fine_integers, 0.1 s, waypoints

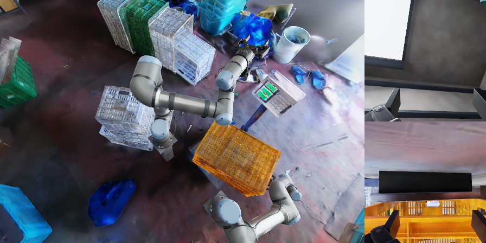R 531 -446 107, -28 92 -29, -96 -29 1, 88. L 577 195 1215, 98 21 6, -19 96 -21, 87. Camera -159 -108 1814, 27 31 -91, 76 -65 0
53058,-44598,10676,-16610,12419,12410,8760,57709,19546,121533,-3134,14826,7,8736

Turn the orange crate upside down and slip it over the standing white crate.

53103,-44609,10728,-16557,12479,12410,8760,57433,19390,116904,-1771,15394,491,8727
